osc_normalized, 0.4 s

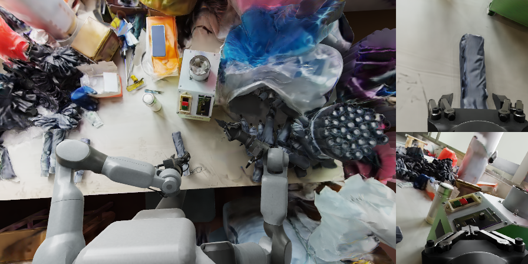R 442 -261 219, 60 76 -24, 77 -48 42, 0. L 290 -78 42, 36 -6 -93, 21 -97 14, 71. Camera 337 -177 1082, 6 0 -100, -5 -100 0

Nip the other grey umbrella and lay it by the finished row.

[0.000, 0.000, 0.000, 0.000, 0.000, 0.000, 1.00, 0.035, -0.009, -0.080, 0.002, 0.003, 0.002, -0.60]
